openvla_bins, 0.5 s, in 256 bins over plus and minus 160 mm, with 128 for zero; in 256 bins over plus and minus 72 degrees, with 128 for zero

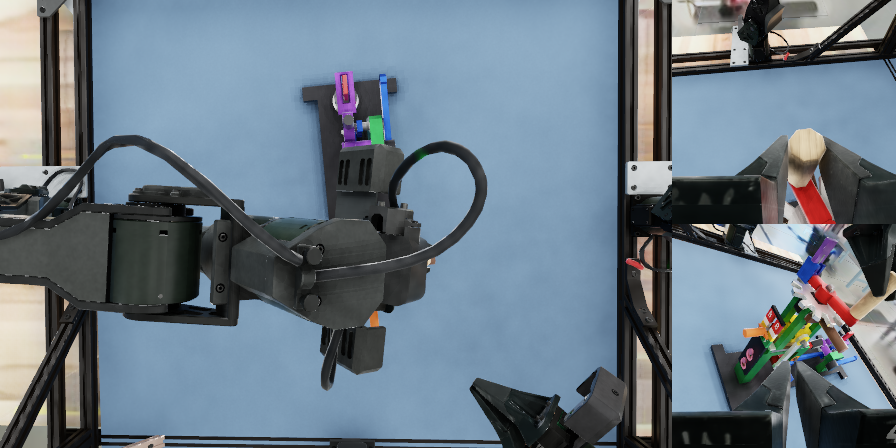R 155 174 448, -72 -56 42, 32 -79 -52, 3. L 79 33 415, 80 7 59, -10 99 3, 17. Camera 697, -3 2 -100

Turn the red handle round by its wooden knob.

128 128 128 128 128 128 9 125 121 128 128 128 128 0
